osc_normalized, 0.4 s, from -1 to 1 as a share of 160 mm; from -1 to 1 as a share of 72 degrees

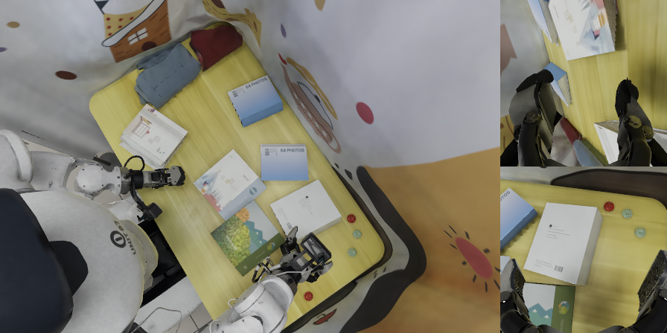R 454 -244 201, 80 13 -59, 16 -99 0, 120. L 228 131 86, 76 -38 -53, -51 16 -85, 60. Camera 348 -95 1086, 9 13 -99, 84 -54 0

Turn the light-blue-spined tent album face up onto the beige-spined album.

[0.000, 0.000, 0.000, 0.000, 0.000, 0.000, -1.00, 0.026, -0.058, -0.016, 0.018, -0.058, -0.025, 0.00]
